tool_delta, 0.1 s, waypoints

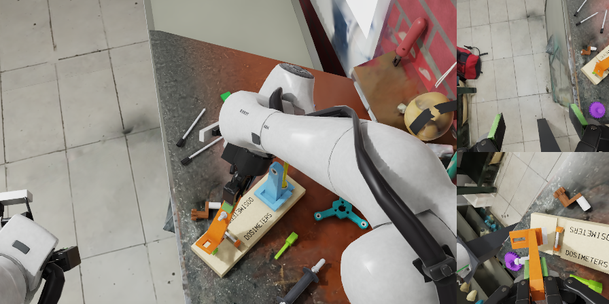R 3 1042 491, -35 85 -38, 46 51 72, 15. L -301 806 282, -9 88 47, 97 -3 24, 88. Camera 1208, 0 86 51, 100 0 0

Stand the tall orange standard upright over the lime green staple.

R485504511506501503485
